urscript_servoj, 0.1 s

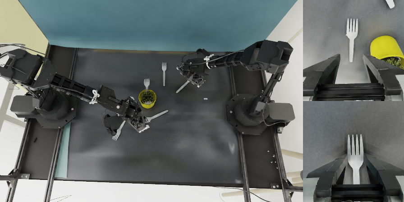R joints -26 14 33 -23 50 123, 195 -204 15, 23 -20 -95, -69 -73 -1, 24. L joints -13 10 20 17 47 127, -52 42 98, 14 -28 -95, 87 50 -2, 36. Camera -307 -13 951, 36 1 -93, 3 -100 0
servoj([-0.4524, 0.2478, 0.5708, -0.3945, 0.8672, 2.1493]) # right
rq_move(162) # right
servoj([-0.2229, 0.1820, 0.3415, 0.2882, 0.8164, 2.2207]) # left
rq_move(112) # left

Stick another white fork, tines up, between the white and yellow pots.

rq_move(255) # right
servoj([-0.2161, 0.2535, 0.3556, 0.3338, 0.7211, 2.2305]) # left
rq_move(110) # left
